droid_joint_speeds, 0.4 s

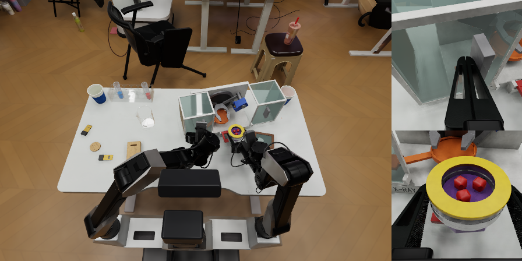R joints 17 111 -9 -87 2 -1, 366 -214 94, 92 32 -21, 33 -95 0, 72. L joints -59 128 -86 -11 54 -25, 376 -53 139, 96 -4 -26, -5 -100 -1, 0. Camera -93 -26 896, 51 -1 -86, 0 -100 1

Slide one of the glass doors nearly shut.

[0.00, 0.00, 0.00, 0.00, 0.00, 0.00, 0.41, -0.02, 0.26, -0.54, 0.19, -0.16, 0.11, 1.00]
